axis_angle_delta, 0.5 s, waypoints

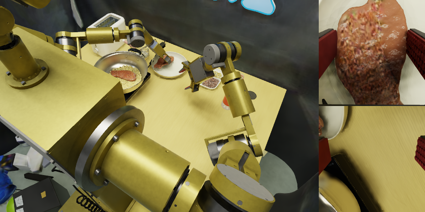R 543 -67 131, 16 52 -84, -48 -70 -52, 77. L 714 144 36, 50 -15 -85, -28 -96 1, 64. Camera -91 -343 863, 49 32 -81, 55 -84 0

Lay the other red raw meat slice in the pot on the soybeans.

right position: -0.1 -0.1 -0.3; rotation: 0.36 0.18 0.91 0.5; gripper: 7.8
left position: -2.5 0.6 9.6; rotation: 0.00 -0.02 -1.00 33.7; gripper: 5.8
